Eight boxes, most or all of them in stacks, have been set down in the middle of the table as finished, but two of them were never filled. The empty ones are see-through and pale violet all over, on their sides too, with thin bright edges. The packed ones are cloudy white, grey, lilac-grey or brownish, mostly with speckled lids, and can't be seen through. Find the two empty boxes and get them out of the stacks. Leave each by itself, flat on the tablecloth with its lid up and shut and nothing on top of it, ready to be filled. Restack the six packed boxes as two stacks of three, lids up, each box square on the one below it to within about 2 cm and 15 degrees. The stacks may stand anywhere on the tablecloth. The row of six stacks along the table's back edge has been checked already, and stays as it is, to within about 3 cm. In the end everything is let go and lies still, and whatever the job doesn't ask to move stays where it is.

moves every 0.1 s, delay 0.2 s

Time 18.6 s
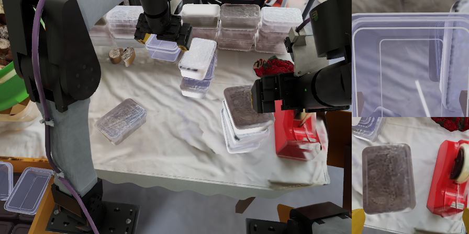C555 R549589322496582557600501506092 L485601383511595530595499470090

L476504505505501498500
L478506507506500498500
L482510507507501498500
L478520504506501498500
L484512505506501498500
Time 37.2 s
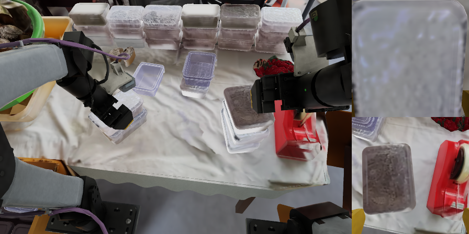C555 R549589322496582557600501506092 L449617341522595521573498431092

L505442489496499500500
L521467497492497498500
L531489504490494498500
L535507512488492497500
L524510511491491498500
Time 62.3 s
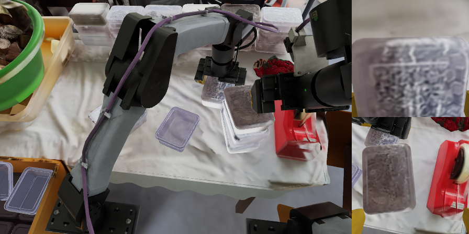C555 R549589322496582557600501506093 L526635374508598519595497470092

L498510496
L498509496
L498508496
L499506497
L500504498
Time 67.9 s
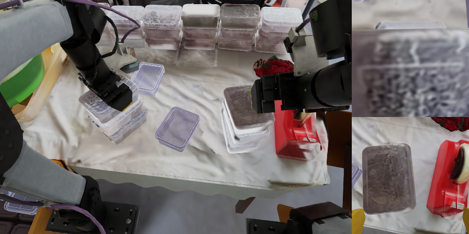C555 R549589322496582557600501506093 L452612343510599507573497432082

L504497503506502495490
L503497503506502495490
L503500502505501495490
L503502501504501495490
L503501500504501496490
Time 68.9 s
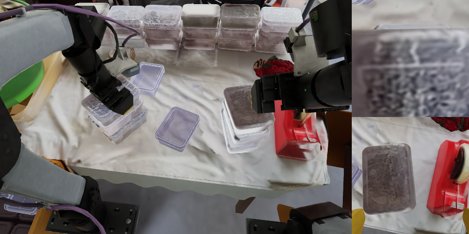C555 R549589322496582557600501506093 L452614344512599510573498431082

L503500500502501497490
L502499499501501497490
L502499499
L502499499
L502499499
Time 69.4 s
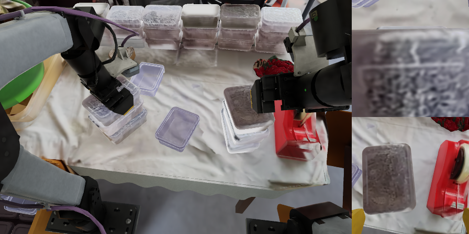C555 R549589322496582557600501506093 L453614344514598512572498431082

L502499499
L502499499
L502499499
L502499499
L501499499
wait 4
L501499500500500500514
L501499500500500500512
L501499500500500500510
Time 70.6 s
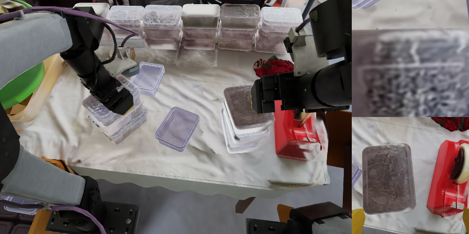C555 R549589322496582557600501506093 L453614344516598512572497430087

L497500501
L496500501501499503500
L496500501501499503500
L496500501501500503500
L495500501
L495492499
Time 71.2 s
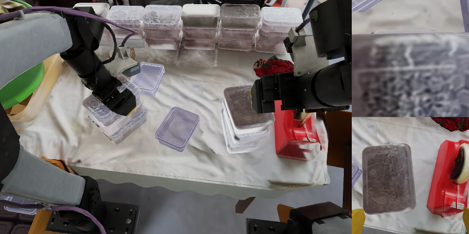C555 R549589322496582557600501506093 L454614344517598512572496430092

L496485498
L495470496
L494458497
L493452496
L492454492
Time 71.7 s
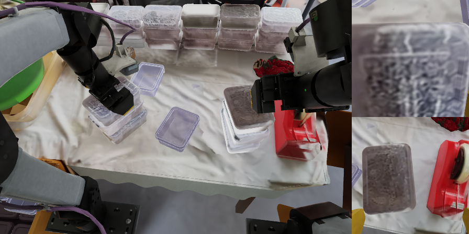C555 R549589322496582557600501506093 L452605343515598513572498431092

L493463489
L494470488497501500500
L497481491497501500500
L498490494
L499496497
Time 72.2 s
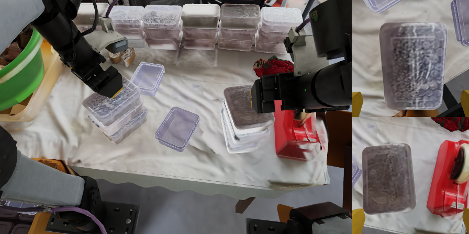C555 R549589322496582557600501506093 L450593342515598514572499431092

L499497499
L499497501
L499497502
L500497503
L500498503
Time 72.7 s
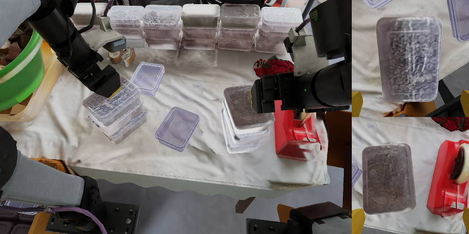C555 R549589322496582557600501506093 L450592341514598512572498431092

hold
hold
L501502500
L501502500
hold
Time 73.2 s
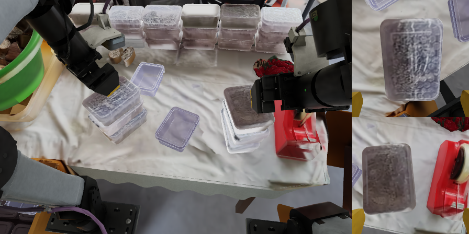C555 R549589322496582557600501506093 L450591341514598513572499430092

hold
hold
hold
hold
hold
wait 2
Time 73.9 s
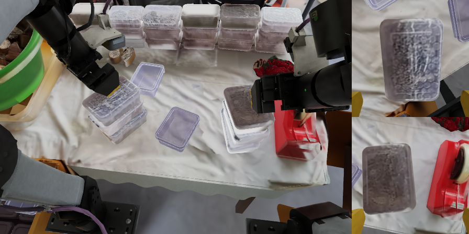C555 R549589322496582557600501506093 L450592341515598513572498430092

hold
hold
hold
hold
hold
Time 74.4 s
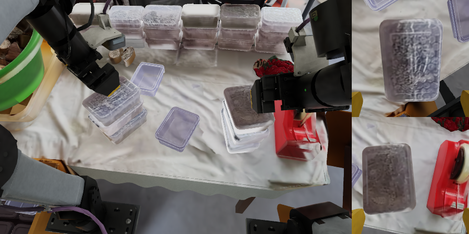C555 R549589322496582557600501506093 L450592341515598513572498430092

hold
hold
hold
hold
hold
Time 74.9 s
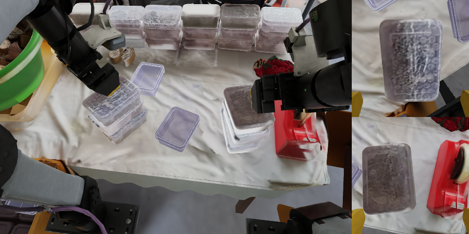C555 R549589322496582557600501506093 L450592341515598513572498430092

done
